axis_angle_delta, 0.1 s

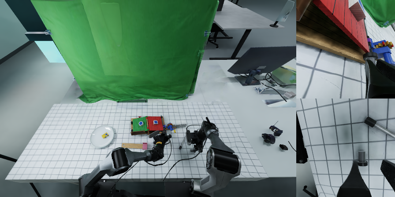R 238 -335 63, -15 13 -98, 99 -7 -16, 46. L 337 -143 39, 83 -29 -48, 11 -76 64, 12. Camera -58 -43 899, 65 2 -76, 2 -100 -1

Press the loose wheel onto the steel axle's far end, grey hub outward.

right position: -0.5 0.3 -2.1; rotation: -0.03 1.00 0.07 0.7; gripper: 3.2
left position: 0.0 0.0 0.0; rotation: 0.78 -0.62 -0.12 0.1; gripper: 0.0
